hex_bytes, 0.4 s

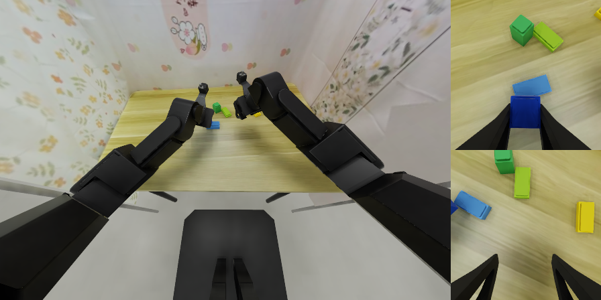R 74 360 382, -22 90 38, 87 0 50, 60. L -80 388 374, 19 80 57, 95 0 -31, 30. Base. Camera 466, 0 86 50, 100 0 0

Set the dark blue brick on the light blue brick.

80080080080080080067C7E488481C7A57FC851C1A800800800
